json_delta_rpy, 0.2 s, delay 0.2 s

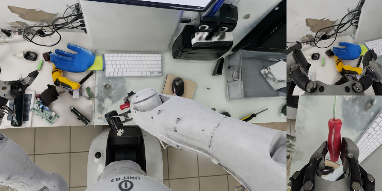R 338 -27 98, 12 17 -98, 89 42 18, 29. L 459 350 225, 94 -25 -24, -25 -97 2, 120. Camera 303 1 757, 10 -12 -99, -2 -99 12

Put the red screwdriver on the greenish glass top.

{"right": {"position": {"x": -7.0, "y": 4.5, "z": 0.9}, "rotation": {"roll": 0.0, "pitch": 1.4, "yaw": -7.9}, "grip": 0.00}}
